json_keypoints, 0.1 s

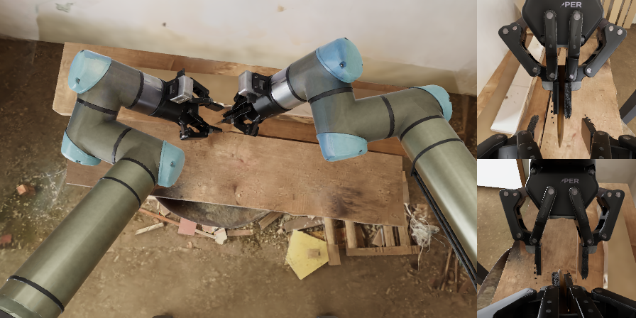R 640 49 214, -1 64 -77, 100 1 -1, 8. L 640 79 203, 0 -70 -71, -100 0 1, 51. Camera 336 25 973, 26 0 -97, 0 -100 0
{"right": {"points": [640.9, -27.1, 306.3, 625.7, 49.2, 213.8, 653.7, 49.4, 213.6]}, "left": {"points": [640.4, 163.9, 288.2, 604.2, 79.2, 203.4, 675.7, 79.4, 202.8]}}

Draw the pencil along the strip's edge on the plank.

{"right": {"points": [643.0, -39.1, 307.6, 631.8, 37.3, 215.2, 651.8, 37.4, 215.0]}, "left": {"points": [639.9, 170.7, 297.3, 593.2, 86.1, 212.4, 686.0, 86.3, 211.8]}}
